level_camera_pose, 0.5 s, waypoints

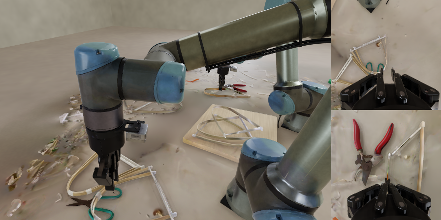R 385 576 1354, 1 100 6, -11 6 -99, 1. L -133 398 362, -5 100 -2, -4 -2 -100, 28. Camera 594, 0 48 88, 100 0 0
R596644588501600506489506401001 L467600340495600498496498400028

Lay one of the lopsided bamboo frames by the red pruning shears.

R596644588501600506489506401028
